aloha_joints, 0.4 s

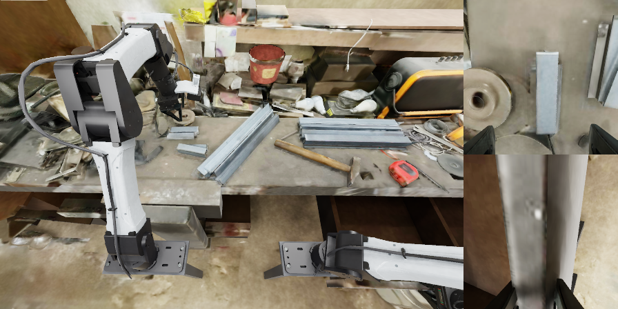R joints -111 126 64 -38 -20 -22, -58 -536 -80, 37 2 -93, -93 3 -37, 26. L joints -1 127 121 -82 10 85, 438 191 123, 3 -17 -99, -100 -6 -2, 67. Camera -62 3 561, 58 1 -81, 1 -100 0
[-0.023, 2.221, 2.116, -1.428, 0.168, 1.483, 0.68, -1.938, 2.193, 1.123, -0.671, -0.343, -0.379, 0.27]

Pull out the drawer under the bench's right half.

[-0.030, 2.246, 2.079, -1.403, 0.168, 1.513, 0.68, -1.963, 2.204, 1.152, -0.664, -0.335, -0.395, 0.12]
